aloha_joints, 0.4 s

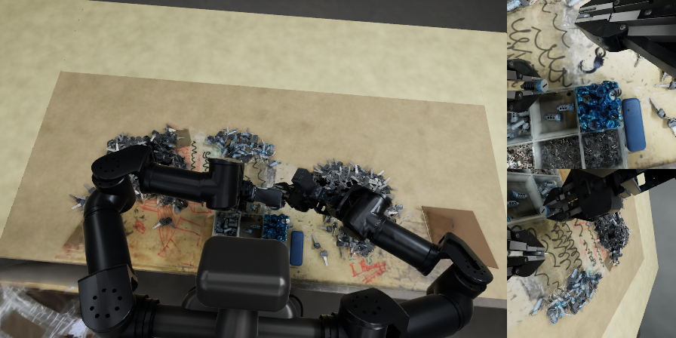R joints -40 -64 64 -124 -56 28 9, 398 -80 146, 34 74 -58, 90 -43 -2, 6. L joints -74 27 -90 -119 46 80 -24, 347 13 108, 3 -18 -98, -99 12 -6, 12. Camera 29 -14 1200, 38 1 -93, 9 -100 2
[-1.294, 0.465, -1.567, -2.086, 0.811, 1.402, -0.424, 0.11, -0.696, -1.120, 1.125, -2.162, -0.977, 0.491, 0.157, 0.06]

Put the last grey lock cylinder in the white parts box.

[-1.289, 0.232, -1.600, -1.807, 1.531, 1.559, 0.269, 0.00, -0.560, -0.935, 0.978, -1.847, -1.474, 0.593, 0.019, 0.00]
